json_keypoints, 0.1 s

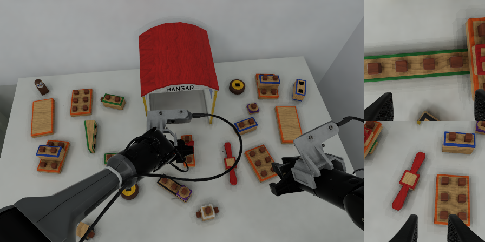R 234 -206 189, 59 22 -77, 34 -94 0, 25. L 334 48 99, 37 -5 -93, -7 -100 2, 62. Camera 31 36 772, 50 -6 -86, -11 -99 0
{"right": {"points": [162.9, -231.8, 282.3, 226.7, -184.6, 189.5, 241.9, -227.1, 189.3]}, "left": {"points": [289.0, 53.5, 210.6, 330.9, 6.8, 100.4, 336.5, 88.5, 98.4]}}

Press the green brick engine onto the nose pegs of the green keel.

{"right": {"points": [162.7, -231.7, 282.1, 226.2, -183.7, 189.3, 241.9, -227.6, 189.1]}, "left": {"points": [286.1, 82.9, 213.9, 334.5, 31.0, 108.7, 344.6, 112.9, 105.4]}}
